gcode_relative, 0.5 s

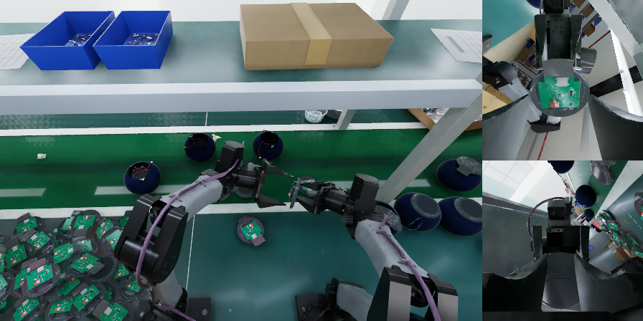R 292 -138 195, 61 74 -28, -63 25 -73, 38. L 272 -96 227, -10 -97 -23, 63 -24 74, 81. Camera -83 44 799, 63 -2 -77, -3 -100 0

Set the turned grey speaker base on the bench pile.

T1 G91 G1 X0.0 Y0.0 Z0.0 A0.0 B0.0 C0.0 S22.7
T2 G91 G1 X-2.9 Y-7.4 Z0.6 A-0.1 B-0.3 C-1.2 S81.2
